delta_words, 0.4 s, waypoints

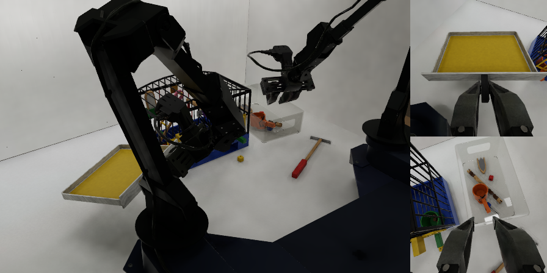R 207 533 1134, -19 79 58, 96 3 28, 32. L -89 499 727, -67 68 30, 40 0 92, 12. Camera 668, 0 50 87, 100 0 0

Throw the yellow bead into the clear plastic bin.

R left 21 down 28 near 67 tipaway 3 ccw 6 tipright 3 open 6 L right 0 tipaway 0 close 12
